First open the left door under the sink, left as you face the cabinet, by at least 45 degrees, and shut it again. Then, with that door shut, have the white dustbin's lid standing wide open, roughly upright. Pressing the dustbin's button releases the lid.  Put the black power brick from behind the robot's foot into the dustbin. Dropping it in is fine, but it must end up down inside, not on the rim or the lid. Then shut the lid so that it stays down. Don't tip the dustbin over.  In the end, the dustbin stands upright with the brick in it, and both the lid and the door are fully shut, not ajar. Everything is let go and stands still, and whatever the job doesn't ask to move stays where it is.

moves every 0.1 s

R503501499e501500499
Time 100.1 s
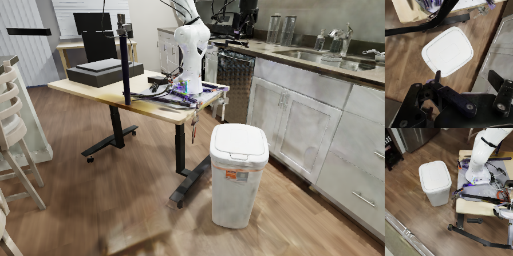C529 R552526504499598521570485570088e484448587

R511506497498498500500e505499496
R524512494496496500500e511498491
R542521492493492501500e518497486
R558531493491489501500e526497480
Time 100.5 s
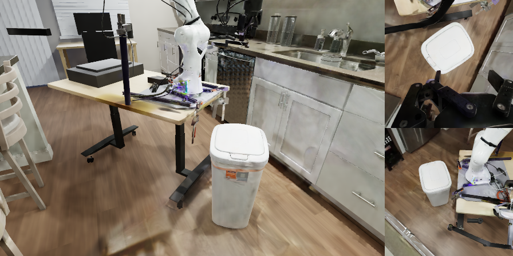C529 R559529502500599517567488573088e486448585

R573540495489486501500e535497477
R585547499487484501500e542499475
R595553507486482500500e549501475
R604559518485479498500e555504476
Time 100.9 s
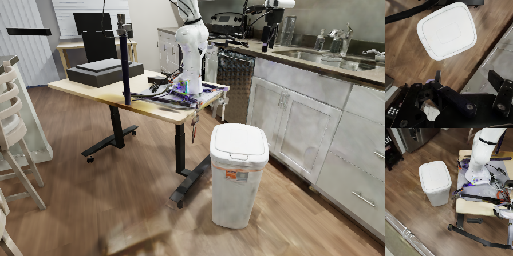C529 R585542504500600504553496585088e498448579

R611564532486477496500e560507479
R614568549487475494500e564511484
R579550537491482496500e547509489
R577552550492481495500e548512493
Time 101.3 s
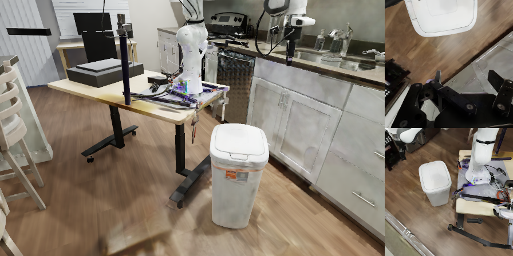C529 R616560518506600493531505595088e515450575

R579554564492479492500e551515497
R589562590493475489500e558520503
R565550573495481492500e546517505
R558555585497480492500e548520508
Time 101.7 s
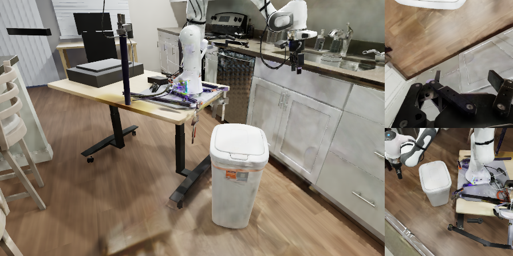C529 R639576544517598491509508599088e529455576

R552556594498479490500e548524512
R550560616500476488500e551528517
R533546591501482492500e538522514
R524547598503482492500e537524518
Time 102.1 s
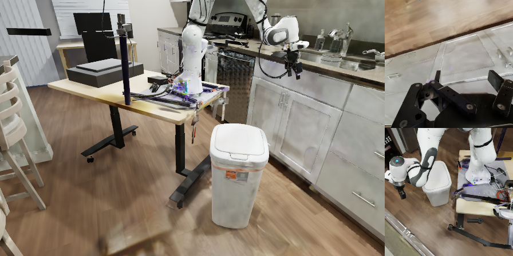C529 R652592575529596497487507599088e542462581

R516544599504482491500e535526520
R511544610505480490500e535528523
R501545615507481491500e534530526
R493541605507483492500e529529525
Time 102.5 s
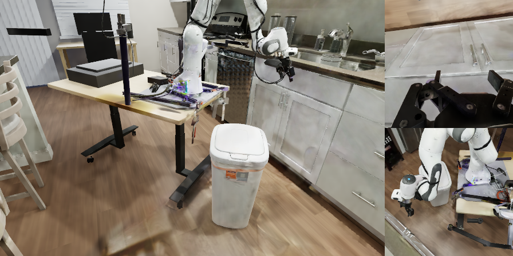C529 R655603604537593507471504595088e550468586

R490533586507487494500e523525521
R490524563505490495500e517519516
R493515540504494497500e511513510
R498507519502497498500e506507504
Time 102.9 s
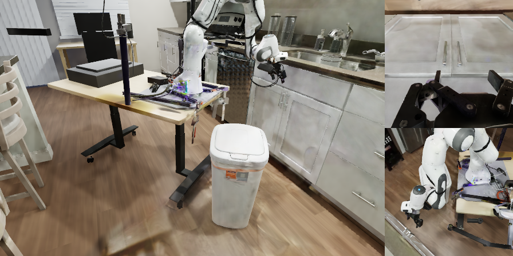C529 R651612629540590518459500591088e556475593

R501502507
R502500501
R502500501
hold
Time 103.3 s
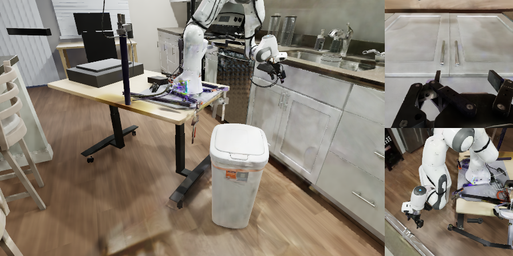C529 R651612630541589519458500591088e557475593

hold
hold
hold
hold
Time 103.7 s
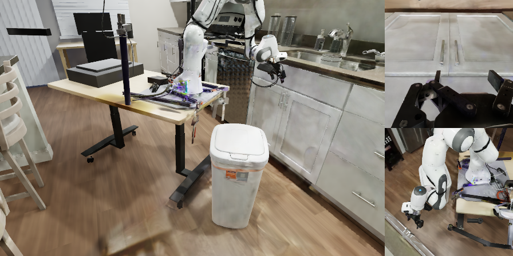C529 R651612630541589519458500591088e557475593

hold
hold
R508513502500500500460
R515525505500500500460
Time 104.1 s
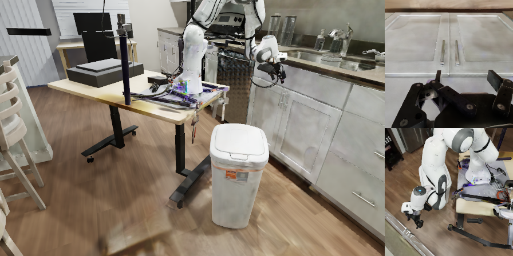C529 R652613630541589519458500591082e558477593

R518530507500500500460
R522537510500500499460
R524541512500500499468
R526542513500500499478
